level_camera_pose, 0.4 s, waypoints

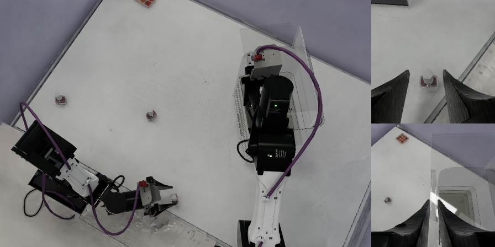R 154 981 462, -13 36 92, 99 -2 15, 10. L -44 1368 251, 96 17 22, 22 0 -98, 48. Camera 1449, 0 94 33, 100 0 0
R538745366487536592599498515010 L489842313596517522522500402048

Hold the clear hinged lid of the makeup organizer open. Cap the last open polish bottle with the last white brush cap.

R538745366486536592599497516004 L486836312591535521521503402048
